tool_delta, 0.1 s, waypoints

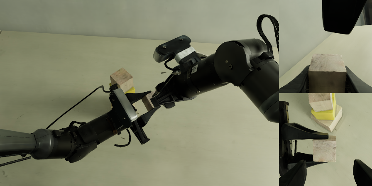R 66 436 291, -39 87 31, 79 14 59, 62. L 29 497 301, 81 11 58, 51 34 -79, 39. Camera 702, 0 83 55, 100 0 0

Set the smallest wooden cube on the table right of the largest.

R502495538499501500501 L501500500500500500461
